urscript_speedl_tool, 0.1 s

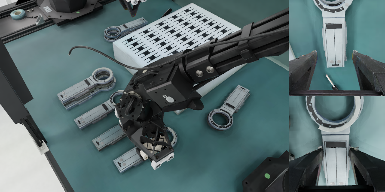R -10 493 254, 0 100 0, 54 0 -84, 32. L -54 433 722, 0 100 1, -51 -1 86, 44. Camera 510, -1 77 64, 100 1 0

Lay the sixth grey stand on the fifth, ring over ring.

speedl(in_tool([-0.001, -0.033, -0.052, 0.00, 0.00, 0.00]), a=5) # right
rq_move(255) # right
speedl(in_tool([0.000, 0.000, 0.000, 0.00, 0.00, 0.00]), a=5) # left
rq_move(84) # left
